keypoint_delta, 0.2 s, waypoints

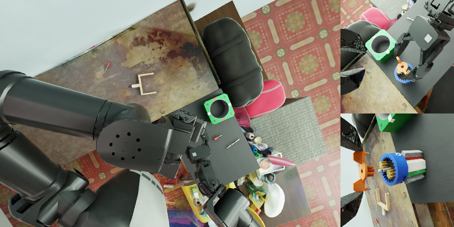R 86 652 -133, -24 67 71, -97 -15 -19, 76. L 91 516 -75, 31 95 1, -90 29 33, 30. Camera 819, 0 99 -11, 100 0 0

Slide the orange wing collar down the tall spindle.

R493496504466495490546514504 L500500500
